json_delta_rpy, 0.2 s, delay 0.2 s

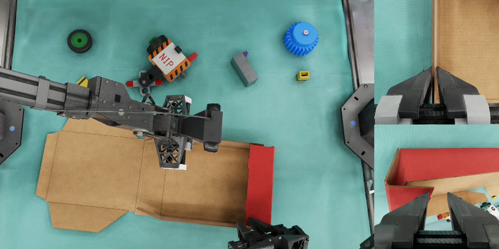R -214 -123 83, 47 34 -81, -16 94 31, 23. L -28 -14 42, -1 -43 -90, -100 9 -3, 3. Camera -160 13 786, 22 -2 -98, -1 -100 2

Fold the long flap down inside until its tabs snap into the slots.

{"right": {"position": {"x": 0.7, "y": -5.6, "z": -0.4}, "rotation": {"roll": 1.7, "pitch": 0.6, "yaw": 0.4}, "grip": 0.28}, "left": {"grip": 0.00}}
